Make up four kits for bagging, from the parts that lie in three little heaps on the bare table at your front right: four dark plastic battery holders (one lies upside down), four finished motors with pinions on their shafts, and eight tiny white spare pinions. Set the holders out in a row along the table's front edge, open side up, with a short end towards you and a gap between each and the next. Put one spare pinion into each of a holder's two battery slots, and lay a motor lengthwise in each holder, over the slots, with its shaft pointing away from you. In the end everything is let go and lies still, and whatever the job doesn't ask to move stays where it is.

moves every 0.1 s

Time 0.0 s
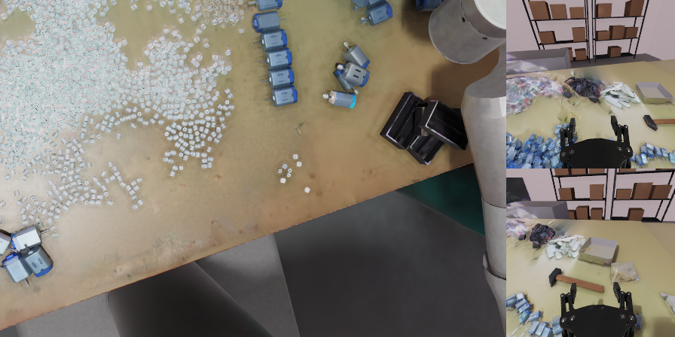C608 R557641326457528586590502544071e617635198 L449613297485526595599501515070e468638169

R496498499500498499500e502499502
R485493497501492497500e509496509
R471485492502485494500e519492518
R462482486502479491500e528486527
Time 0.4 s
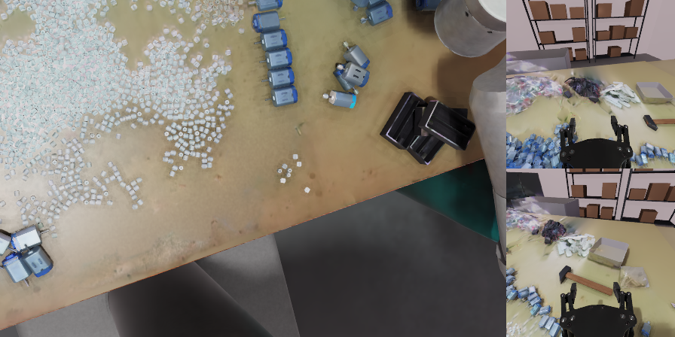C608 R549639323447530579582497557070e622632203 L449613297485526595599501515070e468638169

R459485477501473487500e536479534
R465494467499470482500e542470538
R479505459497470478500e546461538
R499517452493471475500e548452535
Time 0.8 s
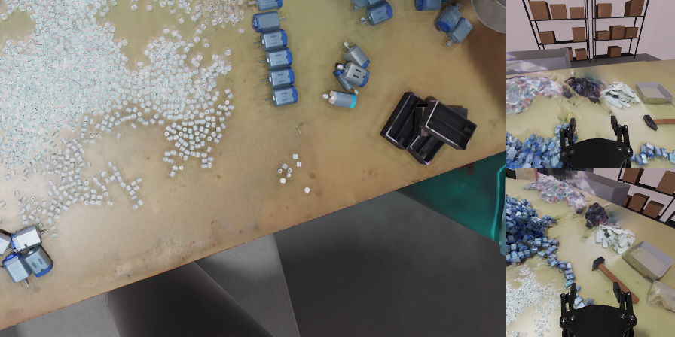C608 R536640306428549549549485586070e637620216 L449613297485526595599501515070e468638169

R525527449489474472500e548444529
R551532449486479470500e547438521
R573531450482485470500e544434512
R588524450480492471500e540432502
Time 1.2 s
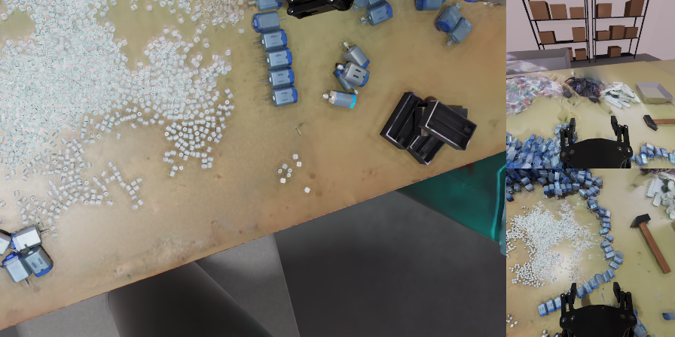C608 R558654283446583514517495598070e654597224 L449613297485526595599501515070e468638169

R596513451479498473500e535434492
R595503451478503477500e529440484
R586495453479508481500e523447478
R572489457482510486500e518455475
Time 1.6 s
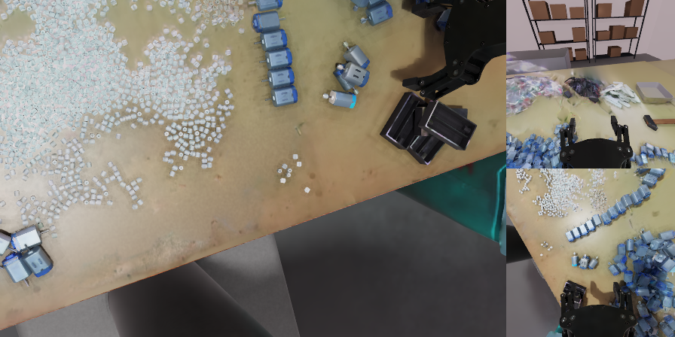C608 R593655263473595487523520595070e665576219 L449613297485526595599501515070e468638169

R555487462485510490500e513465476
R540488472489509493500e509475480
R522492483494505496500e505485487
R509496494498502498500e502494494
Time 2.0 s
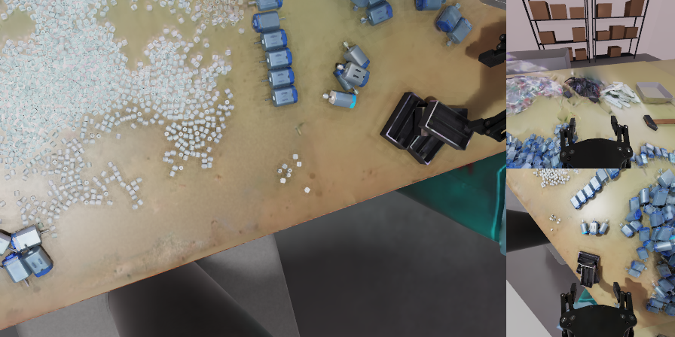C608 R607652254480595476535530589070e669566212 L449613297485526595599501515070e468638169

R502499498
hold
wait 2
R500500498501494501500
R500501497503489502500
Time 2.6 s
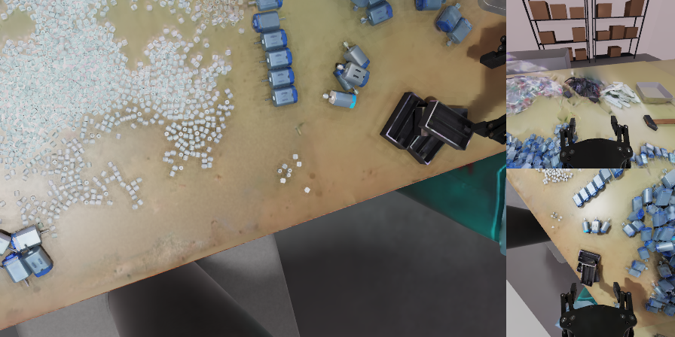C608 R607652253480595476530529591070e669566212 L449613297485526595599501515070e468638169

R499501496504485503500
R499501495504482503500
R499502494504481503500
R499502494503482503500
